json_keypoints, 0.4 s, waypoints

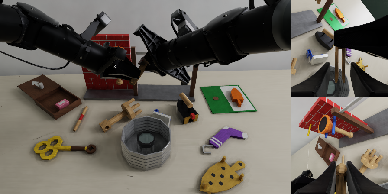R 436 -20 216, 63 56 -54, -7 -66 -75, 14. L 402 18 209, 21 -78 -59, -63 -57 53, 30. Camera 5 -20 452, 78 1 -62, 0 -100 -2
{"right": {"points": [360.3, -86.7, 281.0, 436.7, -8.4, 228.8, 434.5, -30.7, 203.3]}, "left": {"points": [377.0, 111.4, 279.3, 386.5, 3.7, 221.6, 417.9, 31.9, 195.5]}}

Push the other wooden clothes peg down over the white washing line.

{"right": {"points": [369.9, -83.6, 292.2, 455.2, -16.0, 240.6, 455.2, -29.9, 226.3]}, "left": {"points": [374.8, 152.6, 303.2, 383.6, 44.6, 245.9, 415.6, 73.2, 219.2]}}
